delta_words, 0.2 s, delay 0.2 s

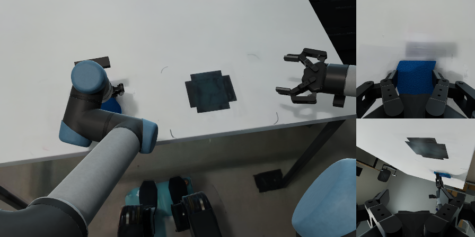R 280 688 555, -85 33 40, -29 33 -90, 85. L -232 836 584, -11 90 43, 97 0 23, 55. Camera 856, 0 86 52, 100 0 0

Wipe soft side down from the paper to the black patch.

R right 0 close 1 L right 133 down 2 away 15 cw 6 close 40
